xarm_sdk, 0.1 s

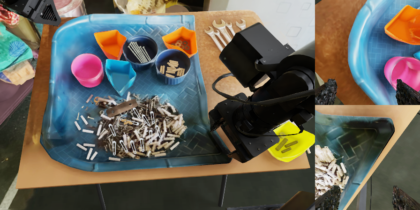R 165 -154 127, -5 17 -98, -91 -42 -2, 57. L 478 219 158, 21 -34 -92, -59 -79 16, 64. Camera 52 3 553, 42 -6 -91, -7 -100 4
right.set_servo_cartesian([165.1, -154.5, 126.8, -178.7, 9.9, -64.9])
right.set_gripper_position(514)
left.set_servo_cartesian([478.4, 219.3, 158.0, 170.1, -21.4, -33.0])
left.set_gripper_position(576)

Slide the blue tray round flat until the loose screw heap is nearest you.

right.set_servo_cartesian([163.4, -162.1, 130.9, -179.5, 8.5, -65.5])
right.set_gripper_position(524)
left.set_servo_cartesian([464.1, 224.9, 165.1, 169.7, -19.5, -31.4])
left.set_gripper_position(579)
